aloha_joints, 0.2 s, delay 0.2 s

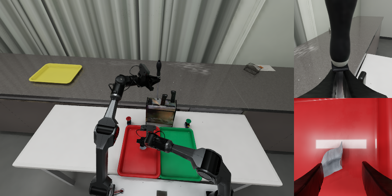R joints 63 116 -90 -19 55 75, 264 84 89, 37 10 -92, 1 -99 -11, 48. L joints -8 124 -136 -71 62 65, 513 45 402, 47 -87 -17, -88 -46 -7, 10. Camera -120 74 894, 69 3 -72, 6 -100 1
[-0.133, 2.161, -2.365, -1.234, 1.075, 1.133, 0.10, 1.093, 2.018, -1.575, -0.337, 0.966, 1.305, 0.48]

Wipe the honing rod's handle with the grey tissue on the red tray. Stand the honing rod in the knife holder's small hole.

[-0.136, 2.144, -2.326, -1.259, 1.063, 1.168, 0.00, 1.133, 1.921, -1.521, -0.628, 0.996, 1.464, 0.48]
